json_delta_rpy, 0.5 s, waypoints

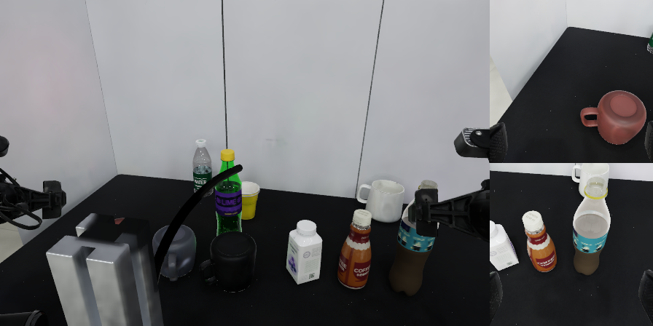R 177 -285 273, 82 11 -56, 12 -99 -1, 99. L 133 352 244, 83 30 -47, 34 -94 -1, 99. Camera -242 -90 512, 89 19 -41, 21 -98 0

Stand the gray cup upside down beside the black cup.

{"right": {"position": {"x": 0.2, "y": 0.0, "z": 7.5}, "rotation": {"roll": 0.3, "pitch": -2.1, "yaw": 0.0}, "grip": 1.00}, "left": {"rotation": {"roll": 0.0, "pitch": 0.0, "yaw": -0.1}}}
